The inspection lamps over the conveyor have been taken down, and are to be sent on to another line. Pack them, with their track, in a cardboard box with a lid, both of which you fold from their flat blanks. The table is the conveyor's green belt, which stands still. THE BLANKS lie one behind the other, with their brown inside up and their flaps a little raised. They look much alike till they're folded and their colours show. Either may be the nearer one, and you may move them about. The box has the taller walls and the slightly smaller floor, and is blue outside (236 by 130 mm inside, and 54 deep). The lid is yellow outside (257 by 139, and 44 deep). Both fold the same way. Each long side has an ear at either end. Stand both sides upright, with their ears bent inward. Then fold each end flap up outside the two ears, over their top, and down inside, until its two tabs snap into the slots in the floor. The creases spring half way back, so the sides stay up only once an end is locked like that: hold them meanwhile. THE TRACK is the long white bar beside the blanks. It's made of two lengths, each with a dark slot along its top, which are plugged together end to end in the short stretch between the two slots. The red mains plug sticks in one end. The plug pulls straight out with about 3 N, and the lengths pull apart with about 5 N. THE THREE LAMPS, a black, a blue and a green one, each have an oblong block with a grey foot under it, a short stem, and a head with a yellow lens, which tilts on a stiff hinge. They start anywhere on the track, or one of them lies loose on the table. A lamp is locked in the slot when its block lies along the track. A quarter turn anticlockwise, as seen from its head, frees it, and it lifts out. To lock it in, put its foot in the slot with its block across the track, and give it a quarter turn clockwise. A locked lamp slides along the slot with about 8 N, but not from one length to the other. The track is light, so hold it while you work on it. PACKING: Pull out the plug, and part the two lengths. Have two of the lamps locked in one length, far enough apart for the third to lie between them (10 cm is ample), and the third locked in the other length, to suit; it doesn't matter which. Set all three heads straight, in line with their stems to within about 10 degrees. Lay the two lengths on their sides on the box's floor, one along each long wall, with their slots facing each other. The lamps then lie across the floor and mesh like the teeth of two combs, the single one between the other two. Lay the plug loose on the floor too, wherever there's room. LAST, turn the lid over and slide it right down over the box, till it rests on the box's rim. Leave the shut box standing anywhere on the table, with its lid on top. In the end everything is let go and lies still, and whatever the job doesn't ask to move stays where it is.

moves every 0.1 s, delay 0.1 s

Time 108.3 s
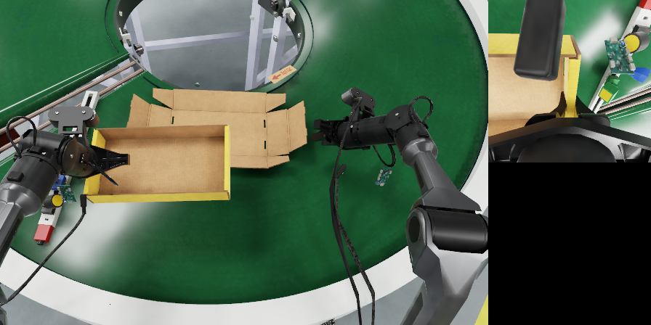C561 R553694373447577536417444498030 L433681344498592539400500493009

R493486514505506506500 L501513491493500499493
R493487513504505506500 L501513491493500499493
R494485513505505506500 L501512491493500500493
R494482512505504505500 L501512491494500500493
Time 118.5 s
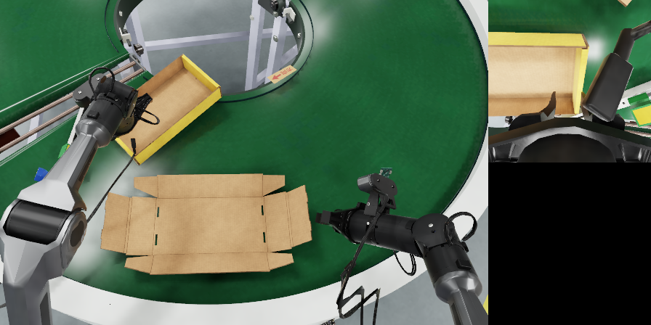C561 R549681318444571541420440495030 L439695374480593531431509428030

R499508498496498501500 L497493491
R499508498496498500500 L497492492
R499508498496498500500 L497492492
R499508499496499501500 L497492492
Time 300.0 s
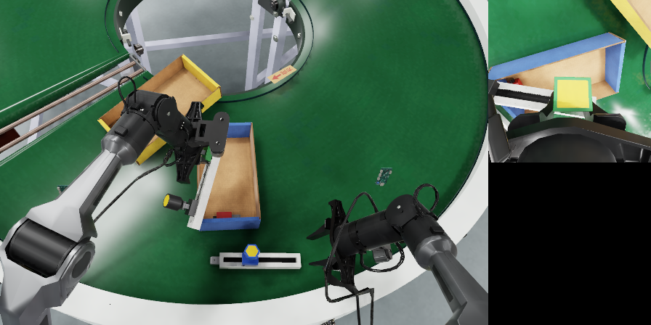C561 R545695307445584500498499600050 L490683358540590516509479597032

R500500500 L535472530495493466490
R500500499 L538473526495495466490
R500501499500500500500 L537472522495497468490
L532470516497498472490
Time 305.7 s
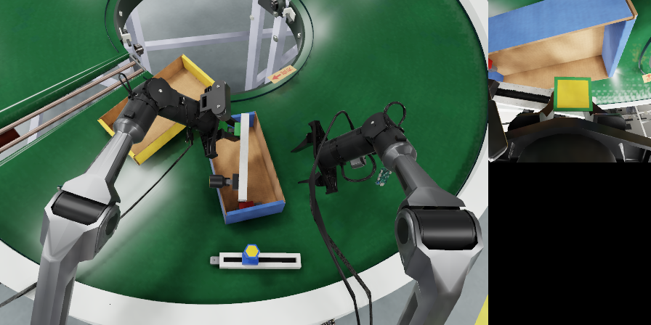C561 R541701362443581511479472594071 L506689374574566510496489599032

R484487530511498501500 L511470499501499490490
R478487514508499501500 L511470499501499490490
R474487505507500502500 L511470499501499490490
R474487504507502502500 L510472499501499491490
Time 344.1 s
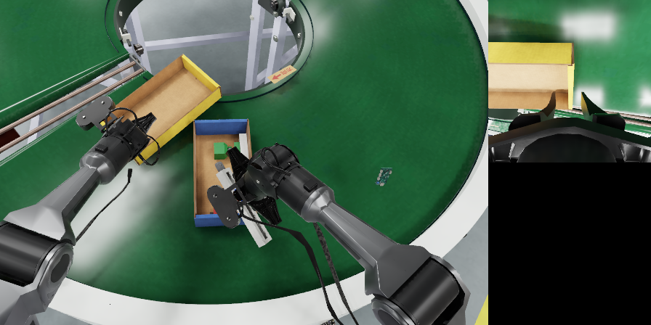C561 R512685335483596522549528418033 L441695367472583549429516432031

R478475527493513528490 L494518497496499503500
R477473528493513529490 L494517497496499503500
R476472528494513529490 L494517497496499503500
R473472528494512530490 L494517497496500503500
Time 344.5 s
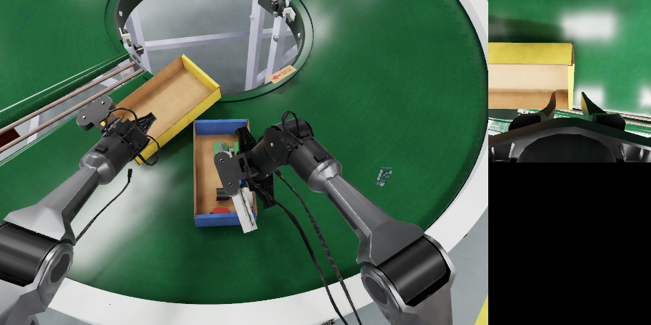C561 R509685344467593513530524408033 L441695367472583549429516432031

R471471528493511531490 L494517497496499503500
R468471526492509532490 L495516498496499503500
R466470524492508532490 L496514500497499502500
R464470521492507532490 L496512501497499502500
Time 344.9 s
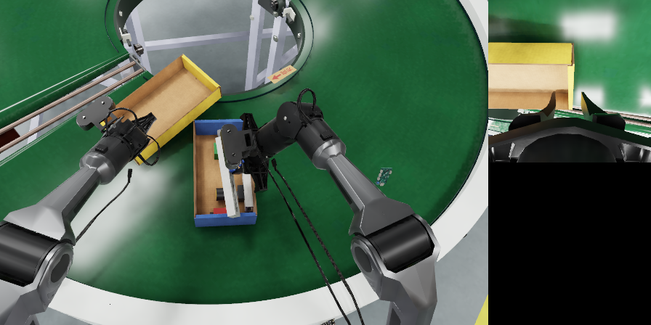C561 R504687351448586505516515402033 L441695367472583549429516432031

R464469518492507531490 L496511501497499502500
R468467513495505526490 L496512501497499502500
R471465510498504522490 L496513500497499502500
R472462509501503519490 L495514500497500502500
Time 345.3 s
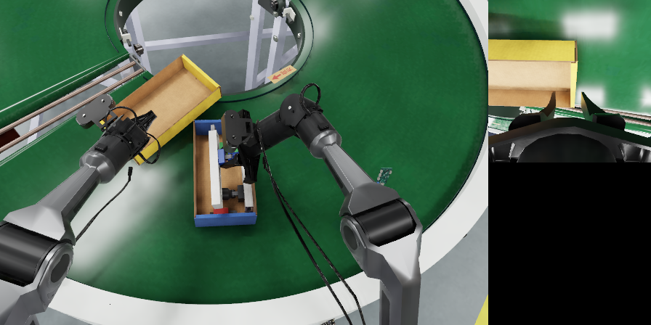C561 R499691356435576498508504400033 L441694368473582550429517432031

R474461509502503517490 L495514500497499502500
R475460508502503517490 L496513500497500502500
R475460507502503516490 L497513500497500502500
R475459506502503517490 L497513500497500502500
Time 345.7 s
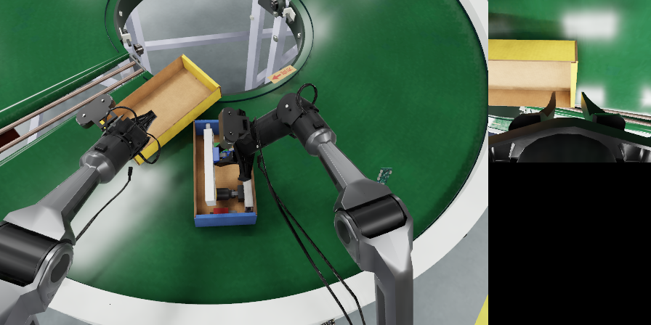C561 R496693358432573497507502400033 L441694368473582550429517432031

R475458506502503517490 L497512500497500502500
R476457505502503516490 L497512501497499502500
R479456504503503515490 L497512500497499502500
R481454502504503514490 L496513500497499502500
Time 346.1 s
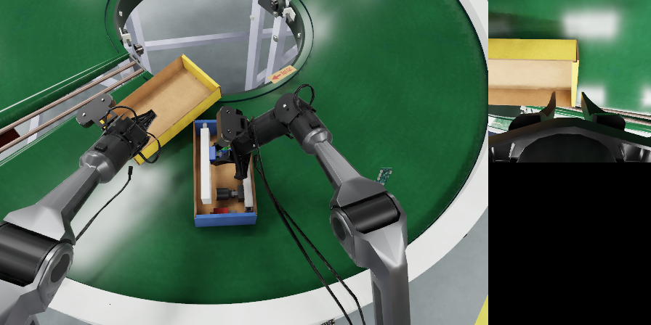C561 R494694359430571496507501400033 L441693368473582550429518432031

R481454501504503513490 L495515499496499502500
R482454501504503513490 L495515499496499502500
R482454501504503513490 L495515499496499502500
R482454501504503513490 L495515498496499503500
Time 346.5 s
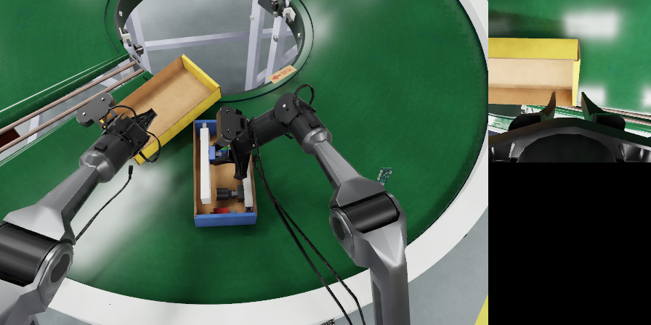C561 R494694359430571496507501400033 L442693368473582550429518432031

R482454501504503513490 L495515498496499503500
R482454501504503513490 L495515499496499503500
R483458501504503512490 L494515499496499503500
R486467502503502510490 L494515498496499503500
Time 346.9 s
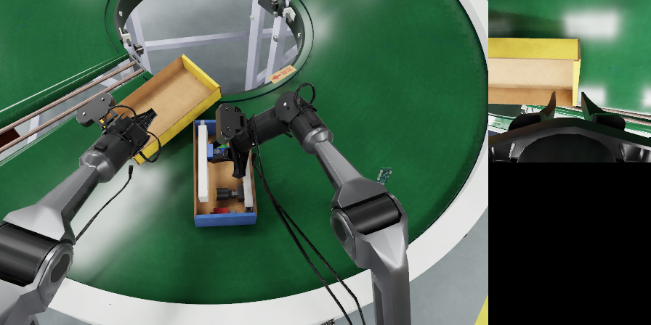C561 R492688358427568497506503400033 L442693368473582550429519432031

R490479502501502508490 L494516498496499503500
R493486503500502506490 L494516498496499503500
R494487503500502506490 L494516498496499503500
R494488503500502506490 L494516498496499503500
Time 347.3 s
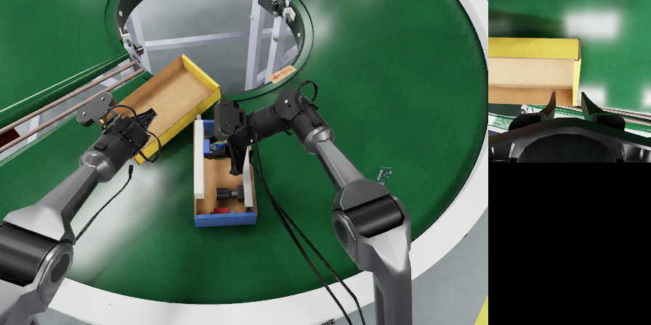C561 R491686358425566498506504400033 L442693368473582550429519432031

R494488503500502506490 L494516498496499503500
R494488503500502505490 L495514498497499502500
R494488503500502505490 L496509498497499502500
R494488503500502505490 L497505498
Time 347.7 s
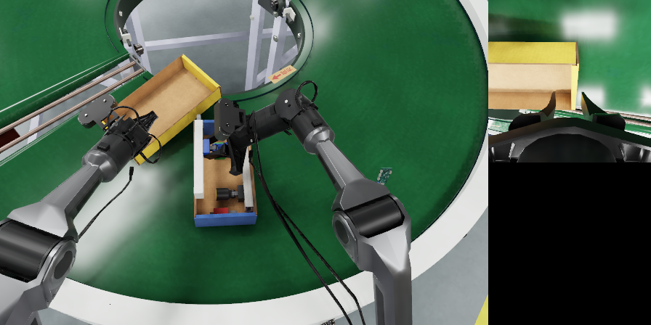C561 R491686358425566498506504400033 L441695368472583549428516432031

R494488503500502505490 L497504498
R494489503500502505490 L498503499
R495489503500502505490 L498502499
R495489503500502505490 L498502499
R495489503500502505490 L498502499
R494489503500502505490 L498502499
R494489503500502505490 L498502499
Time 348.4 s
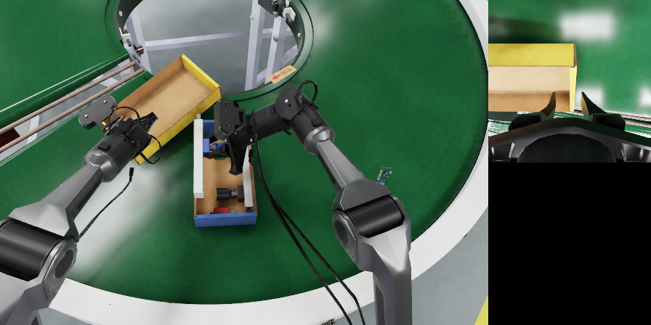C561 R490685358425566498506504400033 L441696368472583548429515432031

R495490503500502504490 L498502499
R496491502500502504490 L498501500
R496492502500502504490
R496492502500501504490
R496492501500501504490
R496492501500501504490
R496493502500502504490
R497493502500501503490
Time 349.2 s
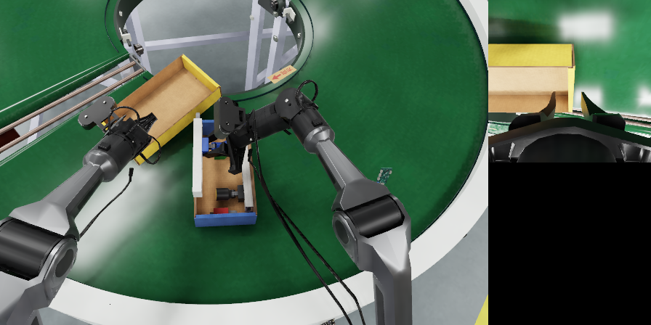C561 R490684358424565498505503400033 L440696368471583547429514431031

R497493502500501503490
R497493501500501503490
R497493502501501503490
R500501501499501501490
R503509499498500499490
R506515498497500498490
R508519497496500497490
R506524498497500497490
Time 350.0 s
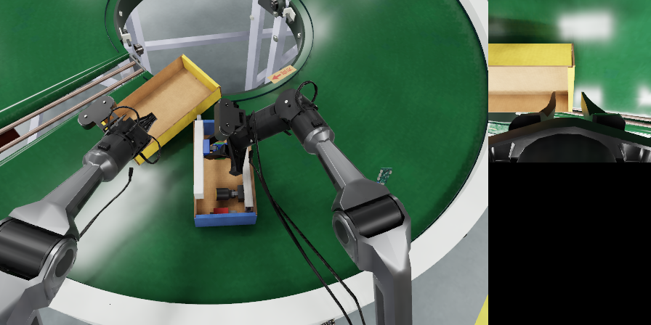C561 R491687358426567497506502400033 L440696368471583547429514431031

R504527500498500497490
R501530501
R500531502499501498490
R498531502499501498490
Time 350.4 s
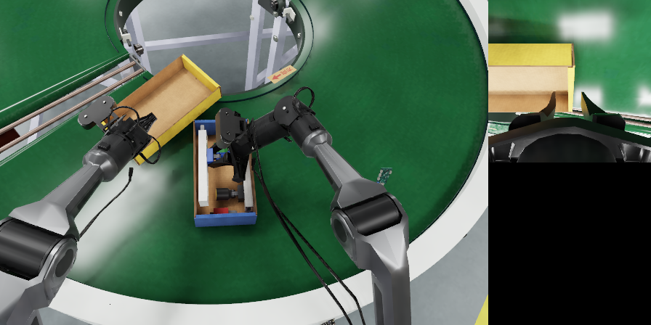C561 R493695357429570496506500400033 L440696368471583547429514431031

R497528501499500498490
R497522499
R497517499500500499490
R496515499500500499490
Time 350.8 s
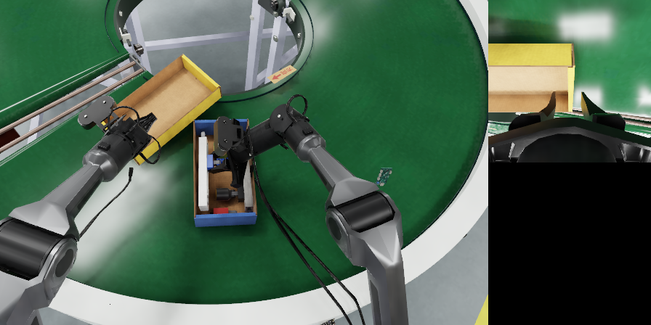C561 R493702358431572496506500400033 L440696368471583547429514431031

R496514499
R496514499
R497512499
R496511499
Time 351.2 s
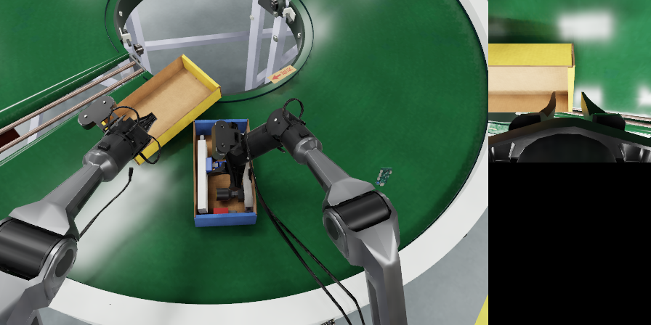C561 R492706358432573496506501400033 L440696368471583547429514431031

R496511498
R495511497
R495510497
R496507498
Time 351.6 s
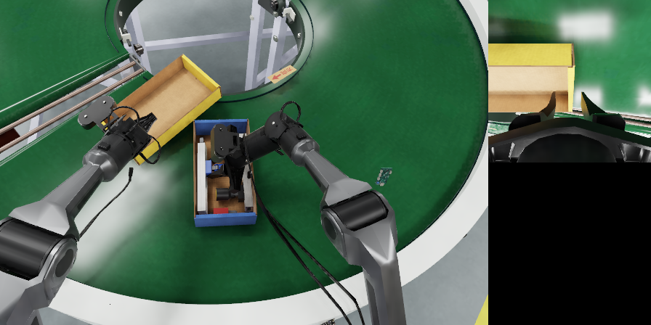C561 R491709357432573496506501400033 L440696368471583547429514431031

R496504498
R497502499
R497502499
R497502498
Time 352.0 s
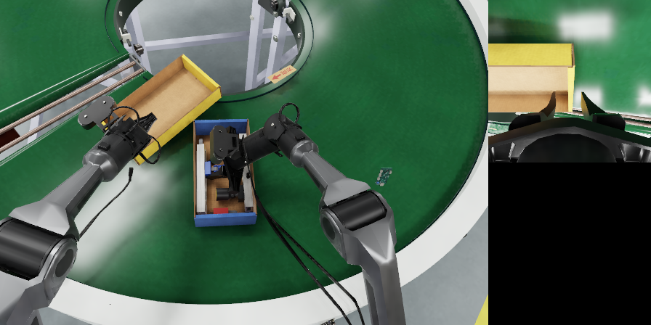C561 R491709357432573496506501400033 L440696368471583547429514431031

R498501499
R498501499
R498501499
R498501499
R498501499
R498501499
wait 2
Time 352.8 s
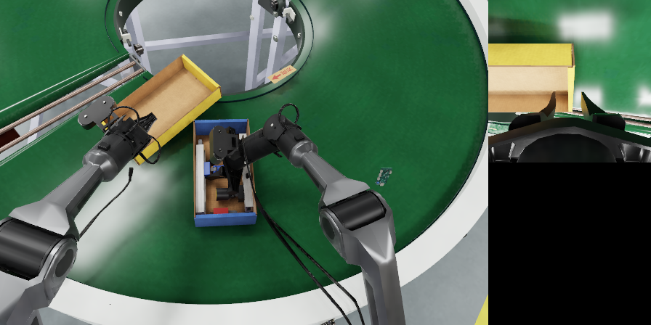C561 R491709357431573496506500400033 L440696368471583547429514431031

hold
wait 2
R501502499499499499514
R501504498498499499510
R501503499499499499507
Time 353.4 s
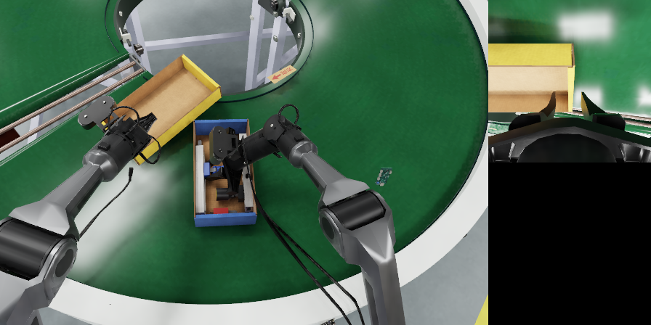C561 R490710357431573496506500400044 L440696368471583547429514431031

R501502498
R508491498
R514481499
R520472499
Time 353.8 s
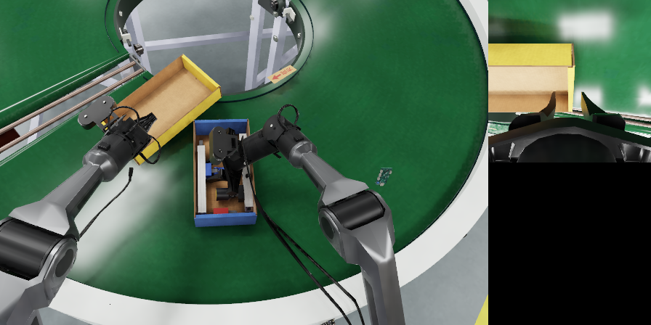C561 R491709357431572495506499400043 L440696368471583547429514431031

R524465499
R525464499
R524464499
R524465499501500500500
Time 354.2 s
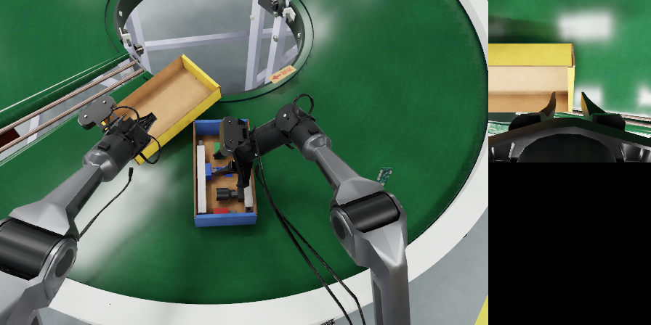C561 R497698357431572495506499400043 L440696368471583547429514431031

R524466500503500501500
R528474496506505495529
R532484491509510489529
R535491488512513486516
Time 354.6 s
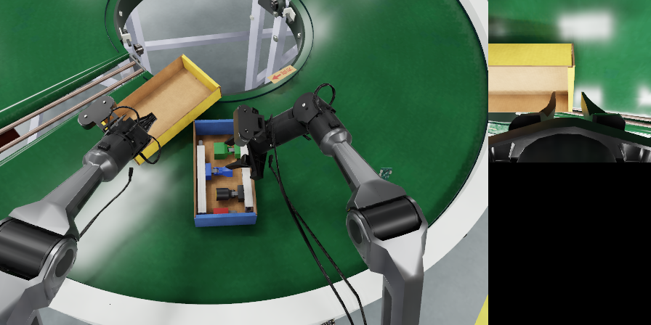C561 R505689355433574501503504400070 L440696368471583547429514431031

R535493490516514484500
R532495486518512484500
R530496483520511484500
R527495478522508486500
